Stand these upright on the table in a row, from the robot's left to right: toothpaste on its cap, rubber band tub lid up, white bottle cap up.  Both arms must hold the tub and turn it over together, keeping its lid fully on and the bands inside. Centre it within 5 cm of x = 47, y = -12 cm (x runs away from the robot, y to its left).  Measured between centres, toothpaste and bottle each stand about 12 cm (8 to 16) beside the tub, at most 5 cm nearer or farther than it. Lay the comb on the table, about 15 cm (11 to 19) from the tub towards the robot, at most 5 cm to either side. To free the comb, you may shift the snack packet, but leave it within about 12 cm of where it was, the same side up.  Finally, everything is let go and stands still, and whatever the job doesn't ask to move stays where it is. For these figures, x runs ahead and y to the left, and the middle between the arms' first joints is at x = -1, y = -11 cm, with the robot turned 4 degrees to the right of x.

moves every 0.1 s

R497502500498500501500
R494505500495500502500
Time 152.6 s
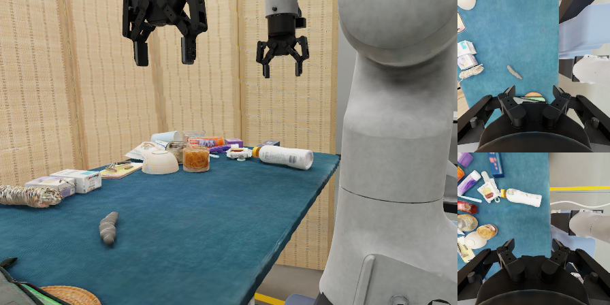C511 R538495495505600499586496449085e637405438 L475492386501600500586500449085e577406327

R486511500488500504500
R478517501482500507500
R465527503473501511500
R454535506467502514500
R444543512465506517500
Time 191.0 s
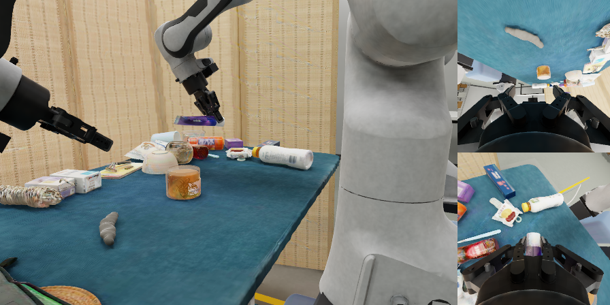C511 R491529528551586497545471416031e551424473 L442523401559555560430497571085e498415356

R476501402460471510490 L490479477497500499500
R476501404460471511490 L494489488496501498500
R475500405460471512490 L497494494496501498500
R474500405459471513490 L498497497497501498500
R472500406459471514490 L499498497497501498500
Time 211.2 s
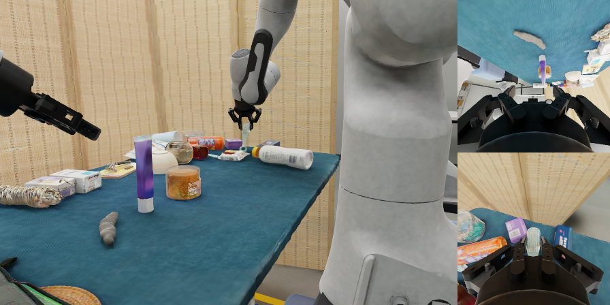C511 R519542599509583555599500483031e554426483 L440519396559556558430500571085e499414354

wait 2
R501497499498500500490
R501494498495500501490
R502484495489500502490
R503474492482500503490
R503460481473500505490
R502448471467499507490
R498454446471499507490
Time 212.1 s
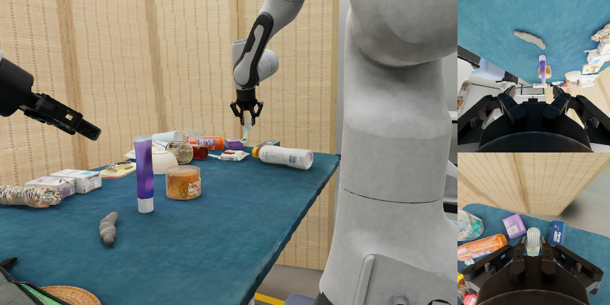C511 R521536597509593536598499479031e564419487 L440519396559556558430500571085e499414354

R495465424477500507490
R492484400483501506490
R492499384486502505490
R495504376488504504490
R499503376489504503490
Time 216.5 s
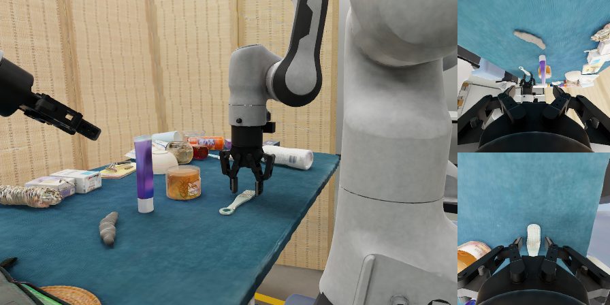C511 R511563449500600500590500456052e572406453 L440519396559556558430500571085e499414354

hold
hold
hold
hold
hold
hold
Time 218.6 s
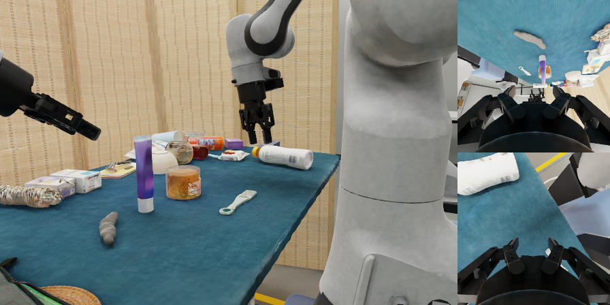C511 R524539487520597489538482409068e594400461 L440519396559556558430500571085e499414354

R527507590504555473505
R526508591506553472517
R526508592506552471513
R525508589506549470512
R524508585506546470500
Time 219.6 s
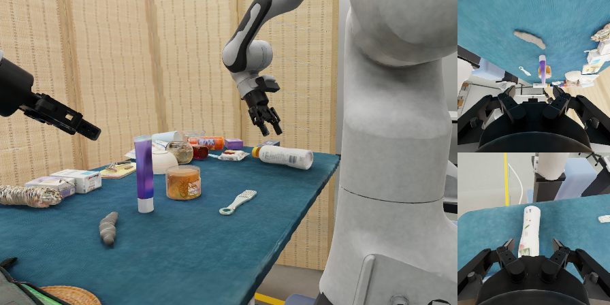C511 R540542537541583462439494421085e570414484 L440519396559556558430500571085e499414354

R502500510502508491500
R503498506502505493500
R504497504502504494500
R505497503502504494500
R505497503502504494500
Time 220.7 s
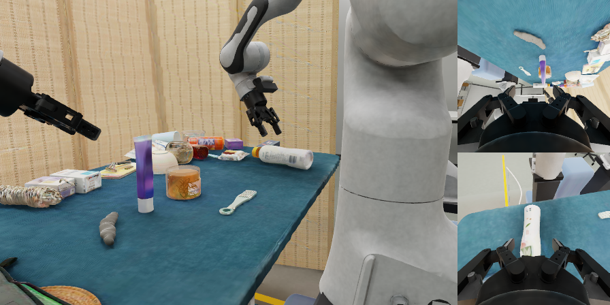C511 R539542538541582461436496423085e568416486 L440519396559556558430500571085e499414354

R506498503502503494500
R506498503502503494500
R508502501502503494500
R510506499502503494500
R516518494502503494500
R522528488502503495500
R525536485502503495500
R526538484503503496500
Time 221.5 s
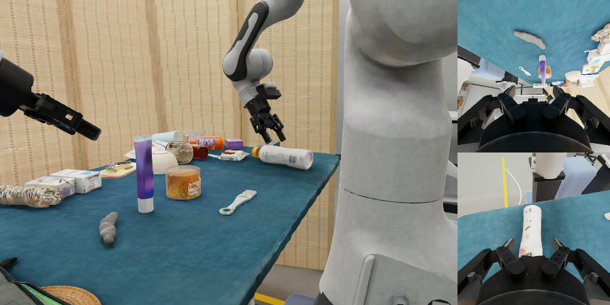C511 R544549535543581460436496424085e567417486 L440519396559556558430500571085e499414354

R523535486503503496500
R520530488503502497500
R515523490503502497500
R512518492503502498500
R509512496503501498500
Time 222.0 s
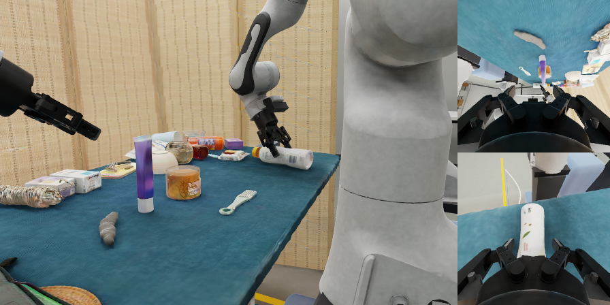C511 R549558530543581460435497424085e565418487 L440519396559556558430500571085e499414354

R506507498503501498500
R505504500503501498460
R504503501503501498460
R504502501503501498460
R504502501503501498469
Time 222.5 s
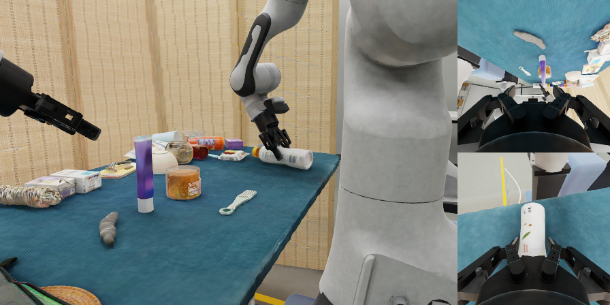C511 R549559530543581460435497424058e565418487 L440519396559556558430500571085e499414354

R504502500502501498478
R504502500502501497485
R504502500502501497485
R504502500502501497485
R505502500502501497490
R505502500502501497490
R504502500502501497490
R504502500502501497490
R504497499502501497490
R504491499502501497490
R503475497502501497490
R502459496502501497490
R496439489499498502490
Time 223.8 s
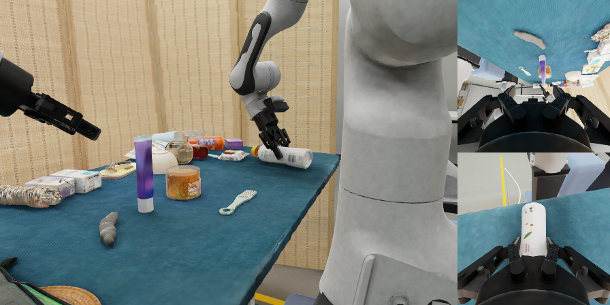C511 R548557530542581460435497424054e566417486 L440519396559556558430500571085e499414354

R492422484496495506490
R480428475488488517490
R472440467482481527490
R464459458478476535490
R460473454476473539490
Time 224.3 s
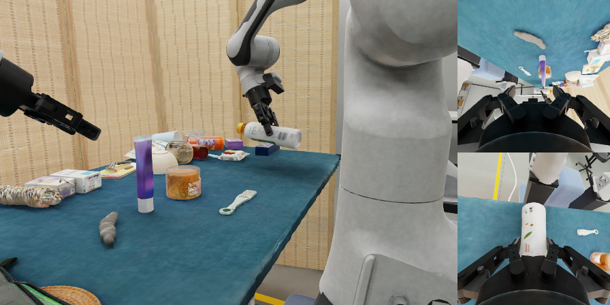C511 R536539521527584452456467417054e576409480 L440519396559556558430500571085e499414354

R459481454478472542490
R457483456480472545490
R455483458485473548490
R453483460489474550490
R451482459493475551490
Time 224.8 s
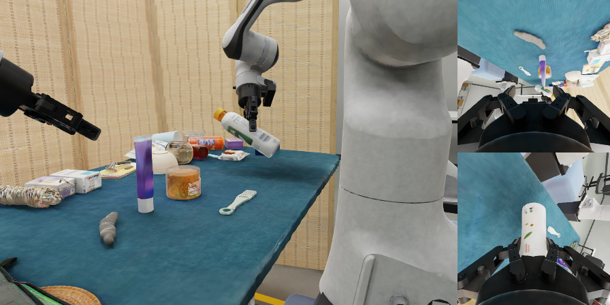C511 R516537505498578437515438423054e578407478 L440519396559556558430500571085e499414354

R450481457496476552490
R449481456500477553490
R449481456504478554490
R452482458507481551490
R455482461510484548490
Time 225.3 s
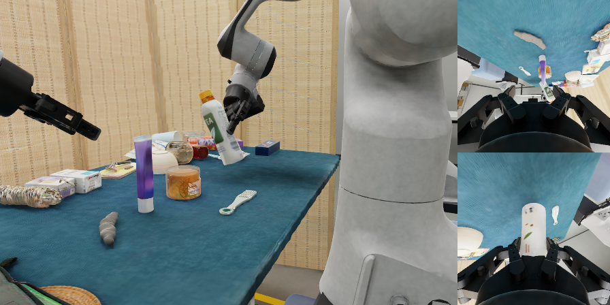C511 R494534489467566432569468435054e577407476 L440519396559556558430500571085e499414354

R464494468510488539490
R471506474510491532490
R483518484507494519490
R491527492504496510490
R496526497502498504490
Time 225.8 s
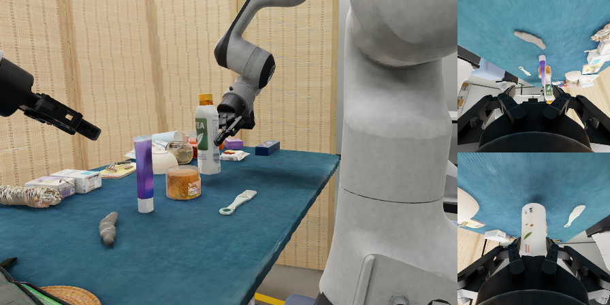C511 R486539481453559434581498441054e574409476 L440519396559556558430500571085e499414354

R496521499
R493513500
R491506501
R490500501
R491498501
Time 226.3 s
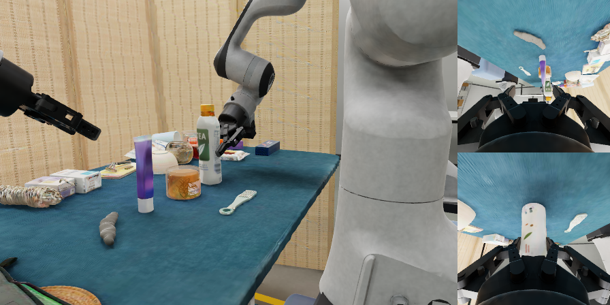C511 R487545481453559434581499441054e570411479 L440519396559556558430500571085e499414354

R492498500
R493498500
R494498500
R495498499
R497498499
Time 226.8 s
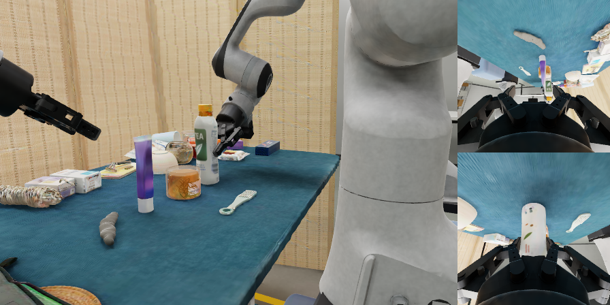C511 R485545481453559434581500441054e569412479 L440519397559556558430500571085e499414354

R499498499
R501498500
R501498500
R501498500
R501498500
R501498500
R501498500
R501498500
R501498500
R501498500
R501498500500500500531
R500497499500500500531
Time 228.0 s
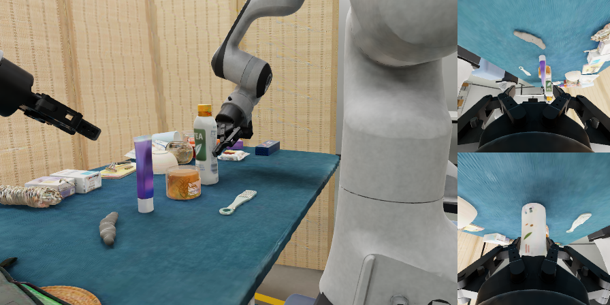C511 R484545481453559434581500441059e569412479 L440519397559556558430500571085e499414354

R503496503500500500530
R507496506500500500521
R517495516499500499512
R526494525
R536491535
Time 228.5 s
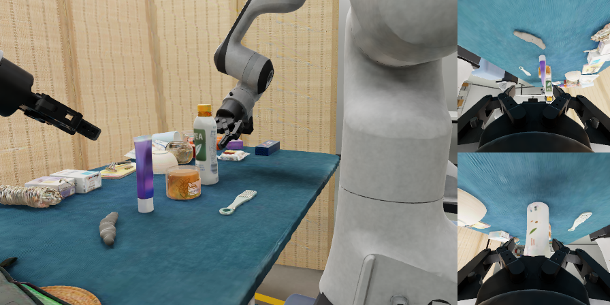C511 R485541486450558436580502440085e572410479 L440519397559556558430500571085e499414354

R543488542499498498500
R544487541499498497500
R542488538499498497500
R534492526499498497500
R527496517498498496500
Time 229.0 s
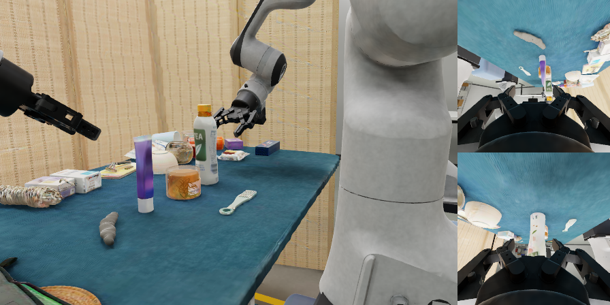C511 R496535502449558436580504440085e578408481 L440519397559556558430500571085e499414354

R519501506498497496500
R514504500498497496500
R512506498498497496500
R511507498499498496500
R511507498499498496500
R511507499499498496500
R511507499499498496500
R511507499499498496500
R511507499499498496500
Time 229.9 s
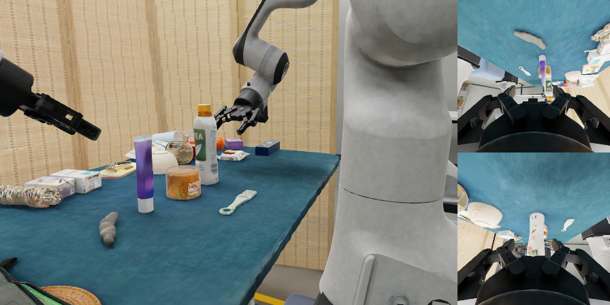C511 R498534503450558436580503440085e579408481 L440519397559556558430500571085e499414354

R511507499499498496500
R509506499499498496500
R507505498499499497500
R504504498
R502503497
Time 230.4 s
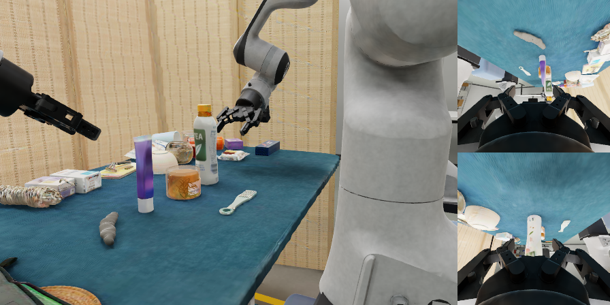C511 R500535503452559435581501441085e579408481 L440519397559556558430500571085e499414354

R501503497
R501503498
R501503498
R501503498
R501503498
R501503498
R501503498
R500502498
R500502499
hold
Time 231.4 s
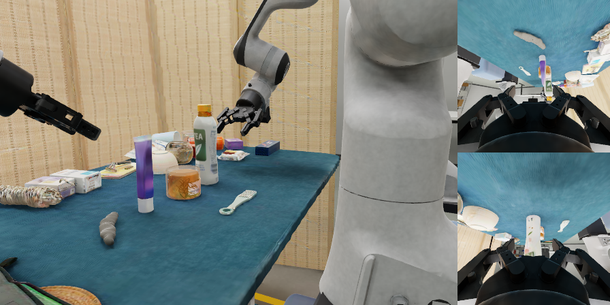C511 R500535503453559435581500441085e579408481 L440519397559556558430500571085e499414354

hold
hold
hold
hold
hold
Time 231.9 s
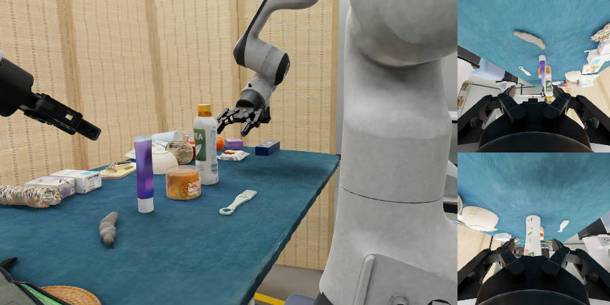C511 R501535502453559434581500441085e579408482 L440519397559556558430500571085e499414354

hold
hold
hold
hold
hold
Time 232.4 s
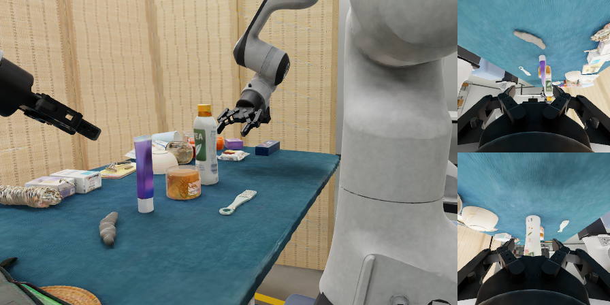C511 R501535502453559434581500441085e579408482 L440519397559556558430500571085e499414354

done
